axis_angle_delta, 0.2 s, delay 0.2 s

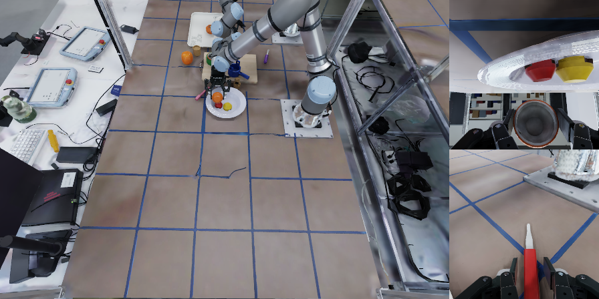R 331 -256 21, -54 -57 -61, -72 69 -1, 36. L 479 311 81, 0 93 -36, -100 0 0, 58. Camera 462 1122 1000, -2 -48 -88, -100 -1 3

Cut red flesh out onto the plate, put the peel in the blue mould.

right position: 0.0 0.0 0.0; rotation: 0.61 -0.70 0.37 0.1; gripper: 3.6
left position: -1.6 -4.2 2.5; rotation: -0.99 0.04 -0.15 23.1; gripper: 1.8
